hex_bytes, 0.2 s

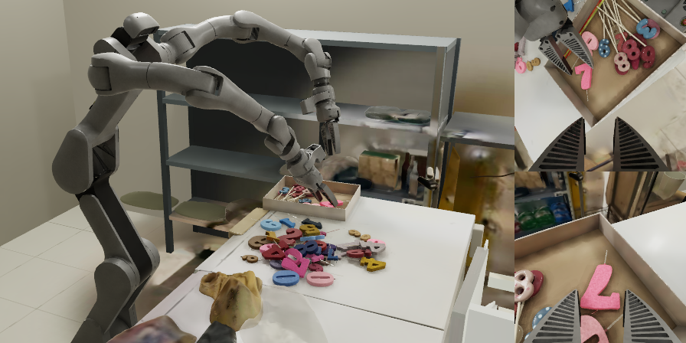R 244 802 1899, 51 79 34, 62 -6 -78, 65. L 280 669 2055, 18 91 -38, -38 42 83, 44. Camera 832, 0 34 94, 100 0 0

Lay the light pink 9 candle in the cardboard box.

88180E75B800800800732800800800800800800A09
